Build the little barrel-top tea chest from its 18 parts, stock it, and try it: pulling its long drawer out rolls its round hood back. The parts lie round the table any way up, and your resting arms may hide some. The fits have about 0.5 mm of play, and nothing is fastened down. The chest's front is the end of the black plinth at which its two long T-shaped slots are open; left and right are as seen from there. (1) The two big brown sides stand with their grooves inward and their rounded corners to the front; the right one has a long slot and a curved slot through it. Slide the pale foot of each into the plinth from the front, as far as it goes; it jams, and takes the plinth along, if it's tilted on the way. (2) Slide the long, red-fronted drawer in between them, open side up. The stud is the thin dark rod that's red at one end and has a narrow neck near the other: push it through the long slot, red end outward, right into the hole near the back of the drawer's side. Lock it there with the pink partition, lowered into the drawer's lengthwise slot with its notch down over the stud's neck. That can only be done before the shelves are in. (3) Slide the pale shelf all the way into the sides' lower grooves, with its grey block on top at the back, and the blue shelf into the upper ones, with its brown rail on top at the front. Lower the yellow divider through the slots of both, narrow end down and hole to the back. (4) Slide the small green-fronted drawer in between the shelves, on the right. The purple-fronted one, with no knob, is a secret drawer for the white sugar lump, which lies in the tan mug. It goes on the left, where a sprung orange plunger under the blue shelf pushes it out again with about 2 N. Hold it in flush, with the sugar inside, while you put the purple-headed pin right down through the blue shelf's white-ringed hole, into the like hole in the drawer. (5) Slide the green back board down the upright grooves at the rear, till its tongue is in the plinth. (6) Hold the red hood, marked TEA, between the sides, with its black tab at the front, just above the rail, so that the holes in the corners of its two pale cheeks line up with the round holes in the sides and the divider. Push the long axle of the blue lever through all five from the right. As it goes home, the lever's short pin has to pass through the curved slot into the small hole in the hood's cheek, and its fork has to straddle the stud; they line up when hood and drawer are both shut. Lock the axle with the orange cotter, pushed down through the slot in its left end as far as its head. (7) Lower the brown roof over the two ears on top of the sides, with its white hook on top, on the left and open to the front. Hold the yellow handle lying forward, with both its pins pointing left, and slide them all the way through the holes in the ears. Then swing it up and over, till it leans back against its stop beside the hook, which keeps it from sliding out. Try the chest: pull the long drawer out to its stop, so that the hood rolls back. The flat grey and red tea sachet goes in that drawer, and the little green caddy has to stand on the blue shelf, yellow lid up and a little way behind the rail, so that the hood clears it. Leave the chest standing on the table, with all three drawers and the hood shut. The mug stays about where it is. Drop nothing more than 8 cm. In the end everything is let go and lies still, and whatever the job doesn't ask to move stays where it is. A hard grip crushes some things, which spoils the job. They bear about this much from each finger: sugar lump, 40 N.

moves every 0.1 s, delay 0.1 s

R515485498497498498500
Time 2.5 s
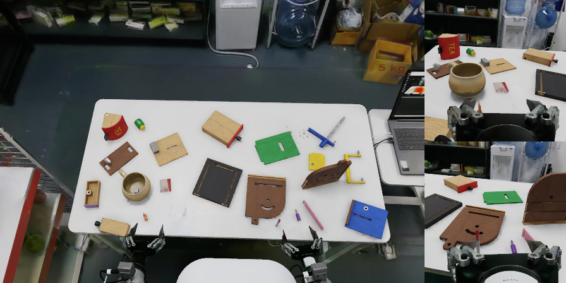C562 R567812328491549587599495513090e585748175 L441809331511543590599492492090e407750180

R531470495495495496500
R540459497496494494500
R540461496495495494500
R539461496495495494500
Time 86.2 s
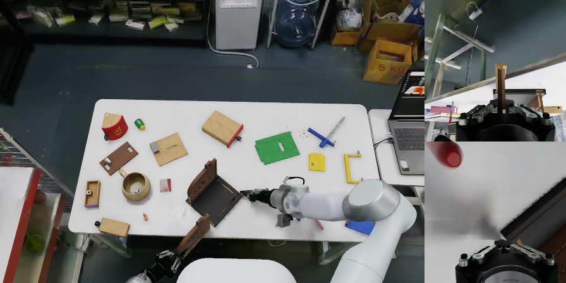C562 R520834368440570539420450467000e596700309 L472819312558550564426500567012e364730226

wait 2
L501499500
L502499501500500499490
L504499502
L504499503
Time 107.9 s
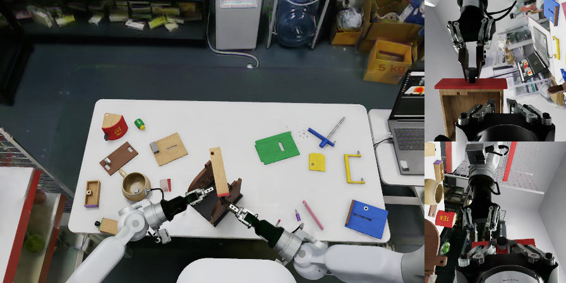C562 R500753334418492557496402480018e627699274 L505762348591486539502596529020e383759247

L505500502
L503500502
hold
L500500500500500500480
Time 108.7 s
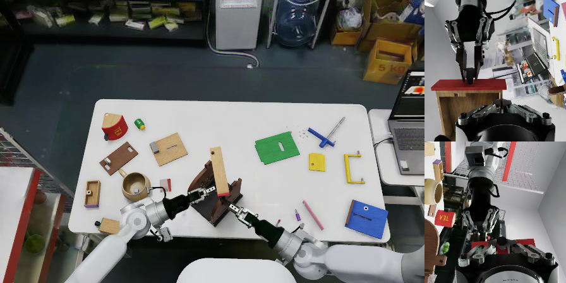C562 R501753334418491557497402480018e627699274 L506762349591487538502596528004e383759248

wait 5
R500501500500500500514
R500501500500500500512
R500500500500500500509
hold
hold
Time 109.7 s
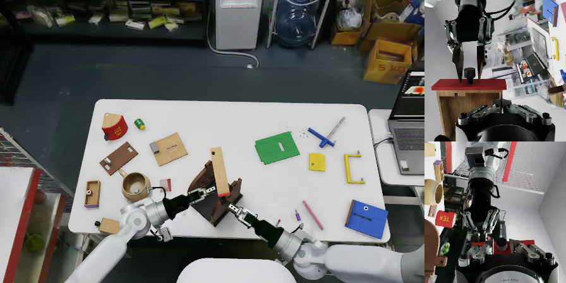C562 R500753334418492557496402480028e628699273 L506762349592487538501596529004e383759248

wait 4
R508501494
R515501490
R517503490
R509501495
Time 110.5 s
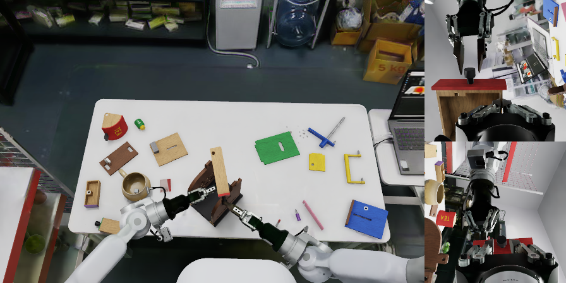C562 R504754331418491557496402480028e629698270 L506762349591487538502596529004e383759248

R507501496
R507500494
R508501494
R507501495
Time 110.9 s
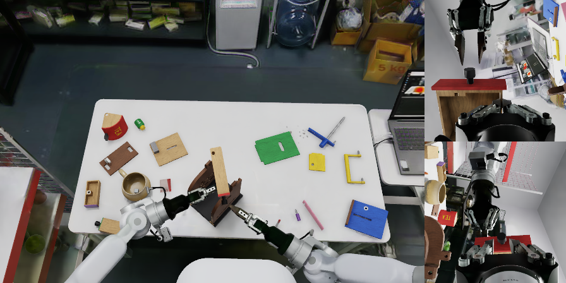C562 R508754329418491557496402480028e631698265 L506762349591487538502596529004e383759248

R506501496
R506501496
R507501496
R505500497
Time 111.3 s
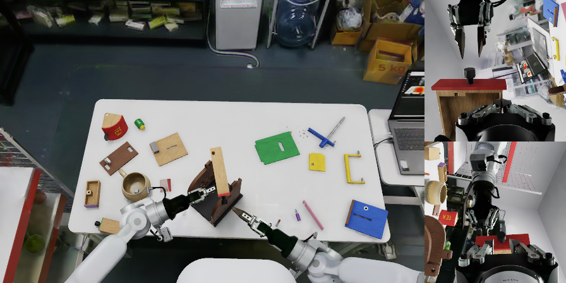C562 R510754327418491557497402480028e632697261 L506762349591487538502596529004e383759248

R502500499
hold
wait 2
L487506495501502505497
L474511489501503510497
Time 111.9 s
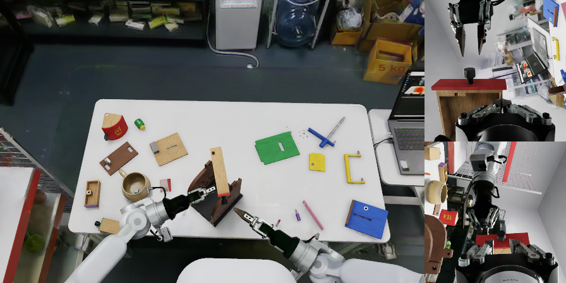C562 R511754327418491557496402480028e633697260 L505762348592488537501596529004e382758248

L465514490502502513497
L480507493502502508497
L480508493501502508497e481473500
L473511489501503511497e476464499
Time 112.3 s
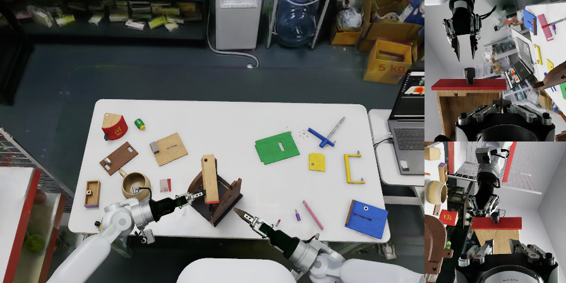C562 R511754327418491557496402480028e633697260 L495766344594500533489594531004e372746246

L467513490502503513497
L469513489502503513497
L468515488502503514497
L471513489502503513497
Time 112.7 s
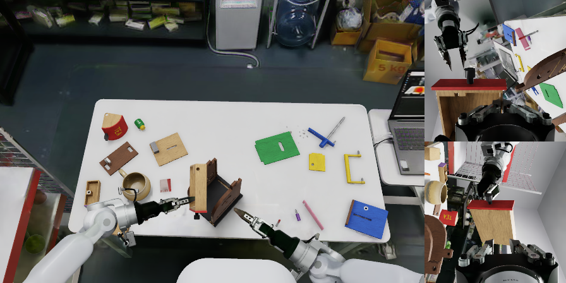C562 R511754327418491557496402480028e633697260 L483771340594515529475590534004e365734245

L471514490502503513497
L470517490502504514497
L475514492502503512497e491468501
L475515493502503513497e493469501
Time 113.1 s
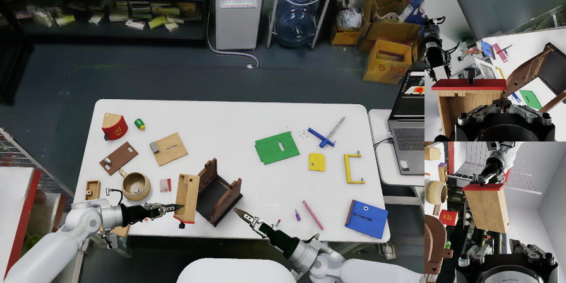C562 R511754327418491557496402480028e633697260 L470778336591533525459582539004e360720244

L473520490502504516497
L480514494501502511497
R509501488500501498500 L485512496501502509497
R518502476500503495500 L485516495502503511497
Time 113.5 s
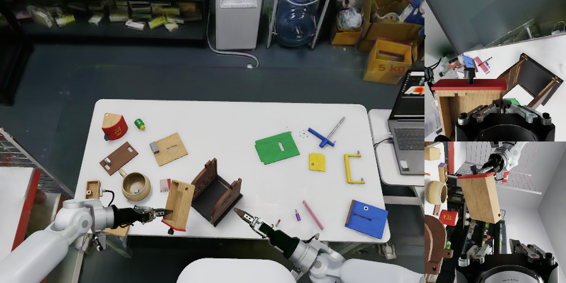C562 R511754326418492557496402480028e633697257 L463784333586547523448574543004e358711244

R524503473500506494500 L483517496502503513497
R514500485500504497500 L490509498501502508497
R514503486500505497500 L492509499501502507497
R519507478501505493500 L489516498502503511497
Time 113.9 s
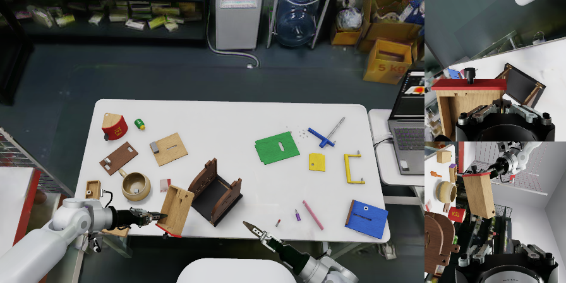C562 R518756316420497561488403480028e636697235 L458790331579558520440565547004e358709244

R524510475500507493500 L488518498502503512497
R516503489500505497500 L494509499501502507497
R510515493500506495500 L496510500501502507497
R510528492501507491500 L494517500502503511497
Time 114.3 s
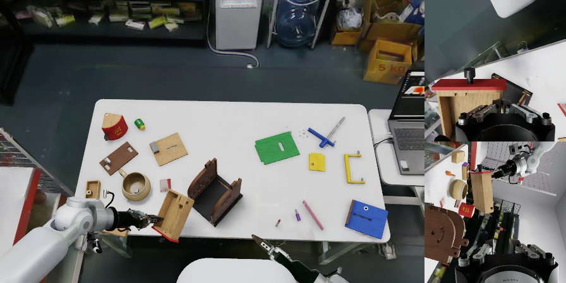C562 R524759309426503567477405479028e633700211 L453796330570569518433554551004e358710244

R509533488499507491500 L495518500502503511497
R503534497499506492500e505507523 L497518501502503511497e502507508
R497536505499505493500e506519531 L498519502502503512497e502509511
R494537509500504493500 L499519502502504512497
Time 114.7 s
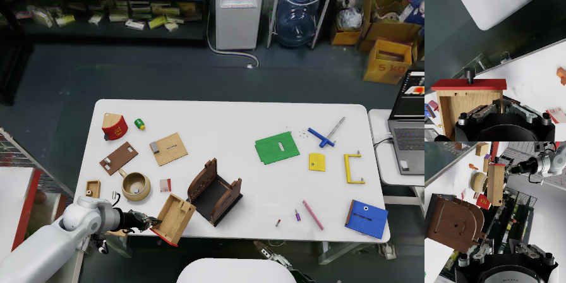C562 R526771307433512573465408482028e633702214 L451804330559579518427542554004e359713246

R496522506500502496500 L501510502502502506497
R495518510500503498500 L502511502502502506497
R493527514500503496500e481547466 L500519503502503511497
R493532517500504496500e477552469 L504521503502503512497
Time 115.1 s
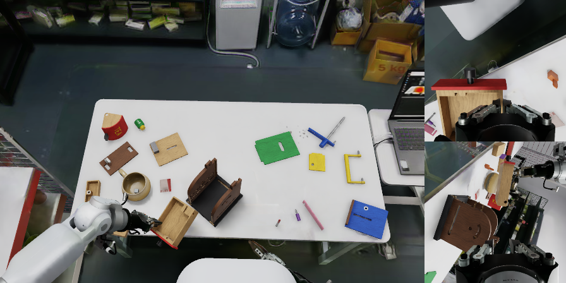C562 R523782310436517575458411484028e631714211 L451811331549585518425531558004e360717250

R497518513501504498500 L502511502501502507497
R495518512501503498500 L503512502501503507497
R492526515500503496500 L501519505502503511497
R492529517500504496500 L504520503501504511497
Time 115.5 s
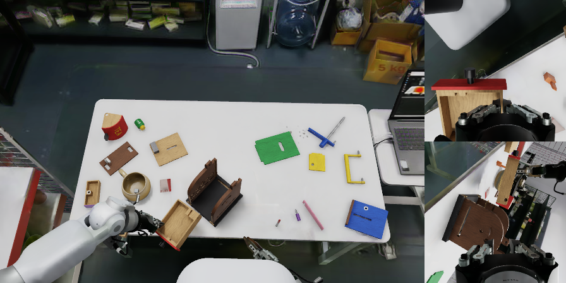C562 R520792315440519577453413485028e623730204 L452817331538591518423519561004e362717259

R495518511500502498500 L502512503501503507497
R496516509500502499500 L500510504502502506497
R496517510500502498500 L499512505502501507497
R495516508 L502511503500501506497e507499521
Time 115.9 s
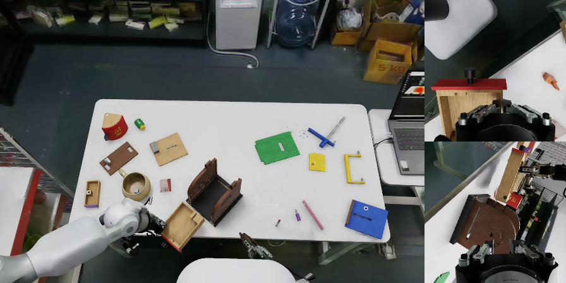C562 R517801320443521579450415487028e617741203 L454824332527594519424509565004e365718269

R497512507500501498500 L501508503501501505497
R498511506 L499507505502501504497
R498509505500502499500 L500506502501501503497
R498508504 L499505503500500503497e505492515
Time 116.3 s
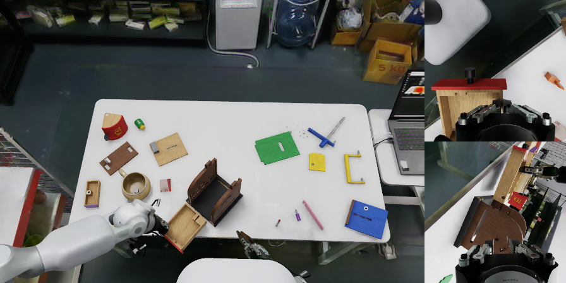C562 R516804323444522580448415487028e614745203 L455826332523595520425505566004e367718274

R498508503 L499505503500500503497e505489517
R499508504 L497504505501501504497
R498508504500501499500 L498505503501501503497
R499504502 L498503503
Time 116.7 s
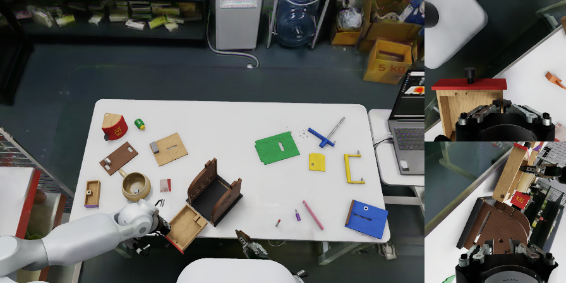C562 R515807324445522581448416487028e612748203 L455828333520596519425502567004e369716279

R500502501 L497501503e501494506
R501501501 L497501502e501494505
L498500503
L498500502
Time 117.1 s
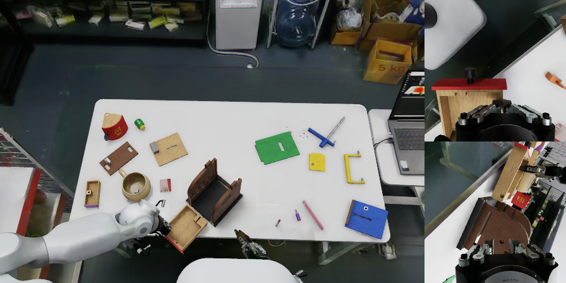C562 R515807324445522581447416487028e611749203 L455829333519596519426501567004e369715280

L498500503
L498500503
L499500502
hold
hold
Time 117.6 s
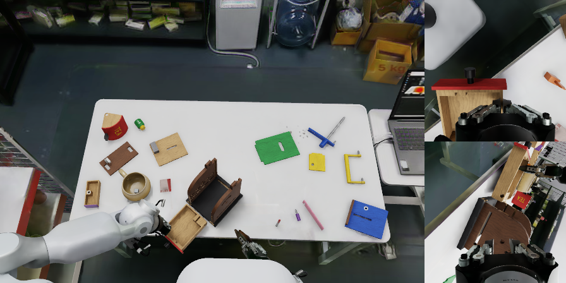C562 R515807324446522581447416488028e611749203 L454829333519596520426501567004e370715280

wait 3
L501500498499500501497
L502500496
L502499498
L501499498e502494506
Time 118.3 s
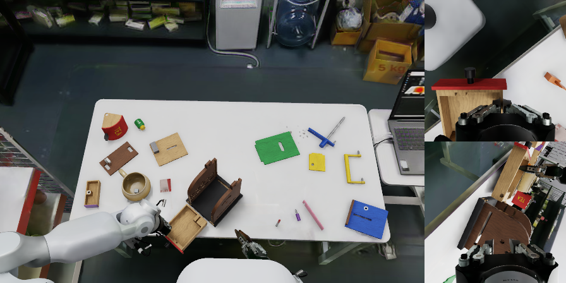C562 R515807324446522581447416488028e611749203 L455829333518597519425500567004e370715281

Le502494506
hold
hold
hold
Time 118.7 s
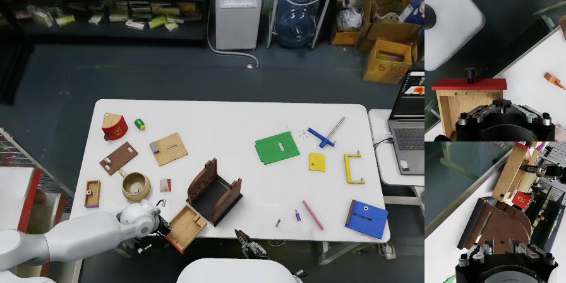C562 R515807324446522581447416488028e611749203 L455829333518597519425500567004e370713282

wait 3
L500501501
L499501502499500501497
L499501504e505490512
L501500506e506487514
L500499507
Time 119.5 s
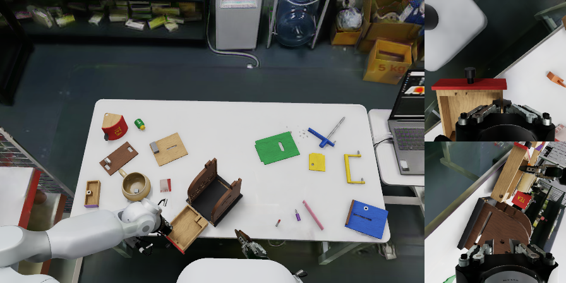C562 R515807324446522581447416488028e611749203 L456829333518597518426501567004e371712285

L500500506
L501500506
L501500506e507487514
L502500506e508483516
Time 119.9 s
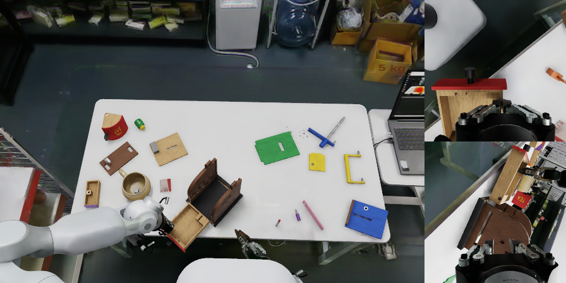C562 R515807324446522581447416488028e611749203 L457829334518597518425501566004e373710288

L500499507
L500500506
L501500506
L501500506e508487512
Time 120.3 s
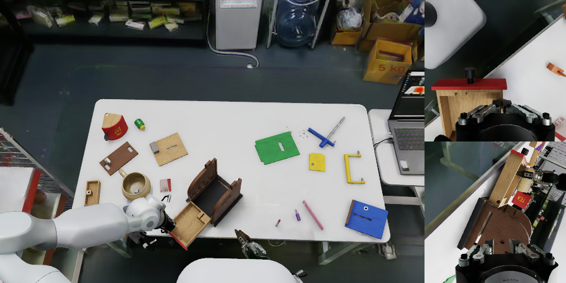C562 R515807324446522581447416488028e611749203 L458829336517597518426501567004e376706293

L502499506e509484514
L501499507
L501500506
L500500504
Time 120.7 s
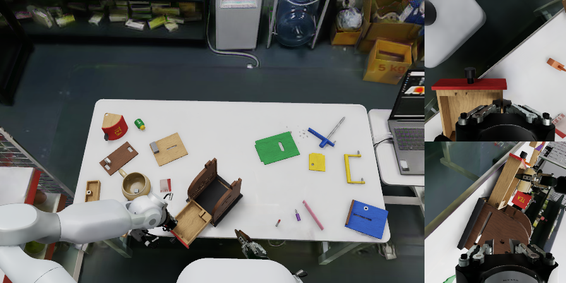C562 R515807324446522581447416488028e611749203 L459829338517597518426501567004e378703296

L499500502e503493505
L499500502e503493504
L498499502
hold
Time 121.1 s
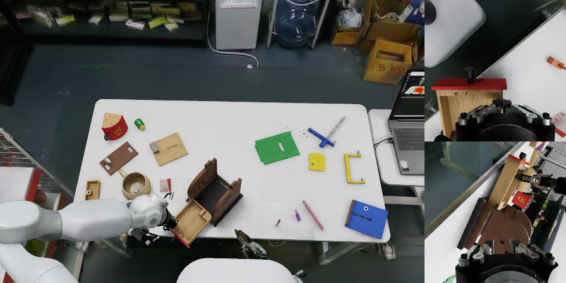C562 R515807324446522581447416488028e611749203 L459829338517597518426500567004e379702297

hold
hold
L500500500
L501500500
L507500507
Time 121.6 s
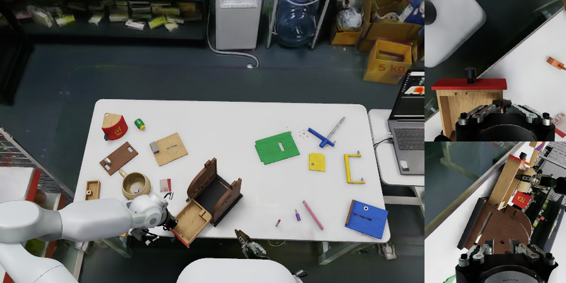C562 R515807324446522581447416488028e611749203 L460829338517597518425501567004e381701298

L513500514e516492518
L516499518e520491521
L514500518
L513501516
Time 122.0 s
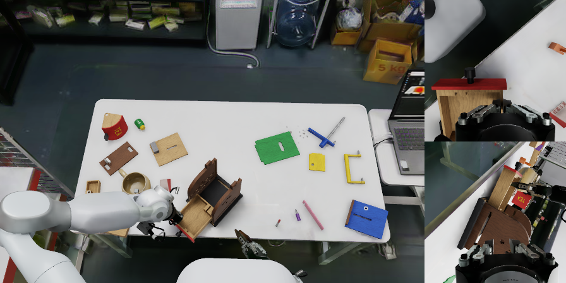C562 R515807324446522581447416488028e611749203 L465829343517597518425500567004e385700303

L513500515
L510501511e515493513
L508501508e514490512
L505501507
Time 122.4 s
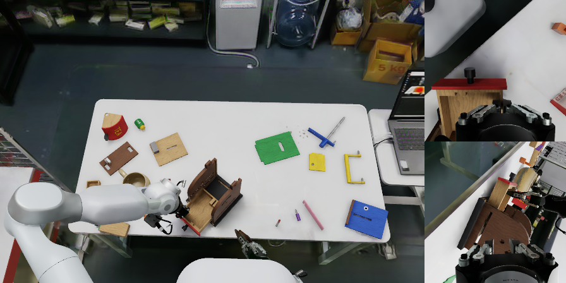C562 R515807324446522581447416488028e611749203 L469829349517597519425500566004e391699308

L505501506
L505501505
L504500504e510492507
L504500504e510490507
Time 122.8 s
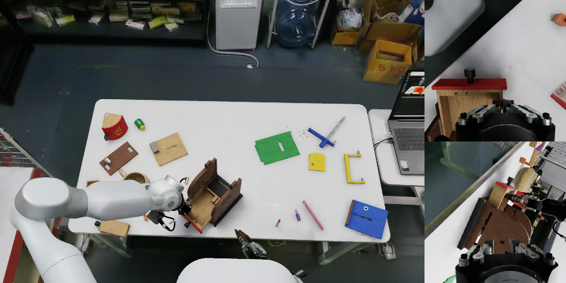C562 R515807324446522581447416488028e611749203 L471829351517597518425500567004e395698311

L503500504
L503501503
L502501501
Le503496502
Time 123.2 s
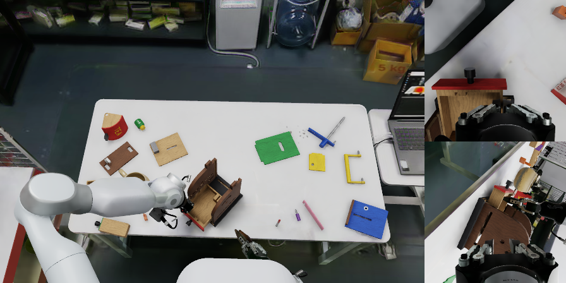C562 R515807324446522581447416488028e611749203 L473829353517597519426500567004e398696313

Le503496502
hold
hold
hold
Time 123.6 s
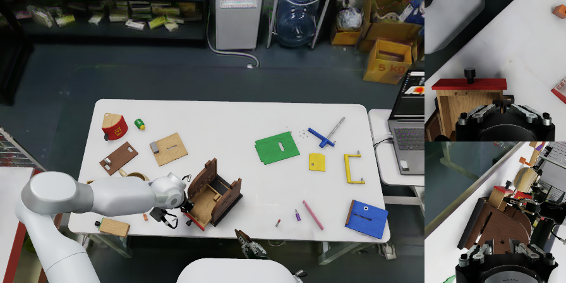C562 R515807324446522581447416488028e611749203 L473829353517597519425500567004e398695313

L500501499499500499514
L500500499499500499510
L499500500500500500507
hold
hold
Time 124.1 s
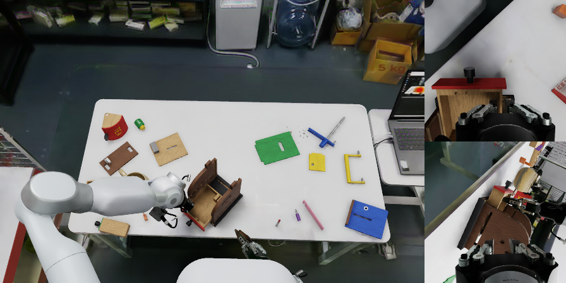C562 R515807324446522581447416488028e611749203 L473829353517597518425501567013e398695313

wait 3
L500498499
L499495499
L498492499
L498492499
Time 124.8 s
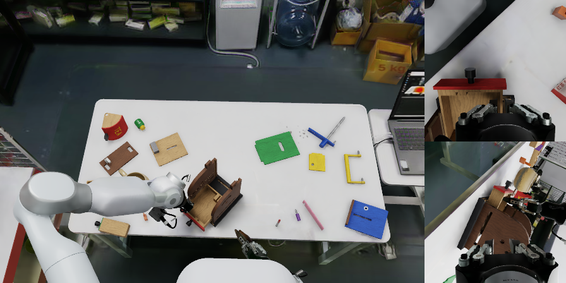C562 R515807324446522581447416488028e611749203 L473827352518597518426501567013e397693312

L498486497e499484498
L497480496e498479496
L496476497
L496477496
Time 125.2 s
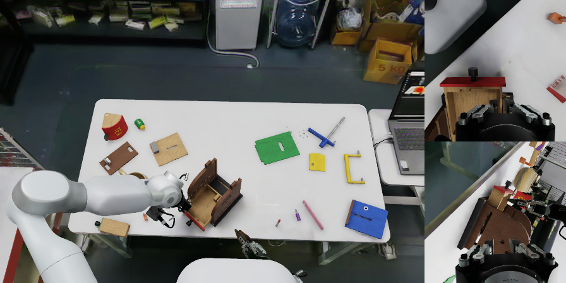C562 R515807324446522581447416488028e611749203 L471820351518597518426501567013e396688311

L498486498
L500495500
hold
hold
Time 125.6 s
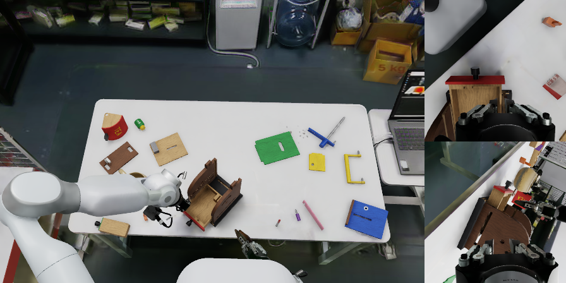C562 R515807324446522581447416488028e613748204 L471817350518597518426501567013e394685309

R508501502495500494500
R516501504490500488500
R518493505489500487500
R517492505489500487500
R516492506490499487500
